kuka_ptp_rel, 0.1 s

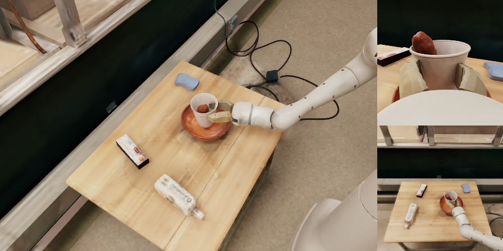R joints -41 73 68 101 -9 -42 -56, 631 -112 122, 96 25 -11, 25 -97 5, 87. Camera 278 620 1045, 32 -53 -78, -85 -52 0

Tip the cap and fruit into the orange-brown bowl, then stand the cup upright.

PTP_REL {A1 -0.16, A2 -3.02, A3 -0.94, A4 1.43, A5 1.99, A6 -0.86, A7 -3.04}
GRIP(46.2)
